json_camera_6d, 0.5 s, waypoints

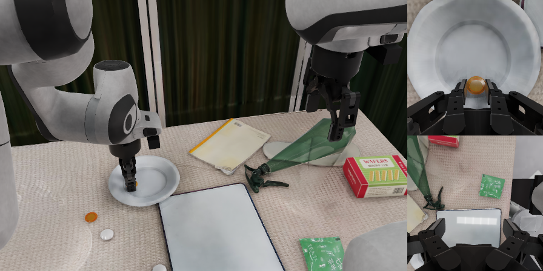R 213 -24 696, 1 79 61, 21 60 -78, 85. L -185 115 985, 0 79 62, 24 60 -76, 27. Camera 726, 0 -78 -62
{"right": {"position": [0.213, -0.024, 0.696], "rotation": [0.978, -0.136, 0.160, 0.209, 0.596, -0.775], "gripper": 0.085}, "left": {"position": [-0.185, 0.115, 0.985], "rotation": [0.972, -0.143, 0.188, 0.236, 0.602, -0.762], "gripper": 0.027}}

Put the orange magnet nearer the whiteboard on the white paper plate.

{"right": {"position": [0.213, -0.024, 0.696], "rotation": [0.978, -0.136, 0.160, 0.210, 0.596, -0.775], "gripper": 0.085}, "left": {"position": [-0.185, 0.115, 0.985], "rotation": [0.972, -0.143, 0.188, 0.236, 0.602, -0.762], "gripper": 0.040}}
